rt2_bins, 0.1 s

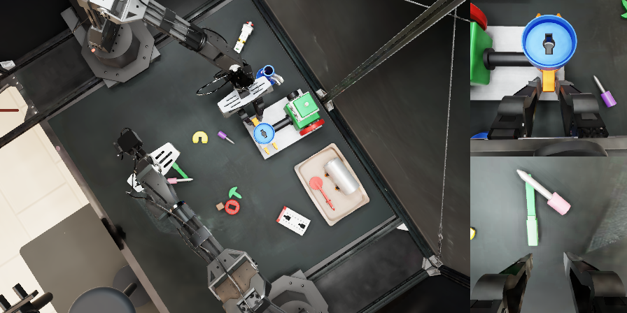R -83 101 53, -2 18 -98, -99 -17 -1, 36. L 213 55 61, -4 -55 -83, -100 5 1, 16. Camera 92 -31 1059, 2 3 -100, 84 -55 0

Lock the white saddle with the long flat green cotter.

0 132 128 123 128 128 128 120 128 128 128 128 128 128 255
